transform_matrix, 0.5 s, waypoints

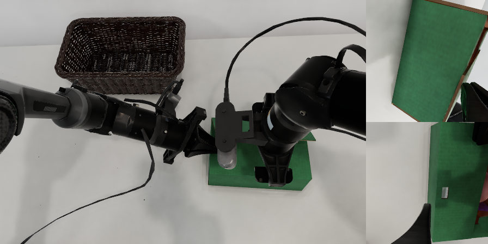R 230 -107 130, 14 2 -99, 99 -7 13, 81. L 268 -29 79, -7 -87 -48, 24 -48 84, 0. Camera 6 11 625, 50 4 -86, -1 -100 -5
right matrix: 0.063 0.989 0.137 0.230 0.998 -0.066 0.022 -0.107 0.031 0.135 -0.990 0.130; gripper: 0.081
left matrix: 0.968 0.242 -0.065 0.268 0.062 -0.483 -0.873 -0.029 -0.243 0.841 -0.483 0.079; gripper: 0.000

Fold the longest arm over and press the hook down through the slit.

right matrix: 0.076 0.997 0.007 0.204 0.997 -0.076 -0.001 -0.109 -0.001 0.007 -1.000 0.102; gripper: 0.080
left matrix: 0.971 0.230 -0.069 0.269 0.056 -0.495 -0.867 -0.003 -0.234 0.838 -0.494 0.099
